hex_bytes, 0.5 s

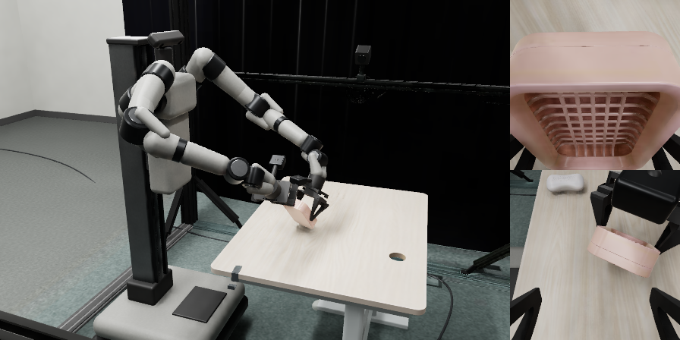R 75 574 1313, 28 62 73, 94 -2 -35, 89. L 157 661 1390, -40 84 -36, -67 0 74, 85. Camera 724, 0 34 94, 100 0 0

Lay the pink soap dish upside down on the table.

87A986889802AD37F803B89F80886A9DFB985E31D7
